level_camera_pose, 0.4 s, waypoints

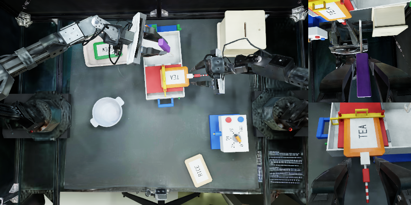R 125 747 149, -82 57 -5, -6 0 100, 38. L 16 634 220, 84 54 -10, 12 1 99, 20. Camera 871, -2 100 7, 100 2 0
R531687287418557495494500600038 L504658305584554490512501599020

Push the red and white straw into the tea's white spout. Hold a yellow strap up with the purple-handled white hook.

R531688288418557494493500600030 L504658305584554490512501599000
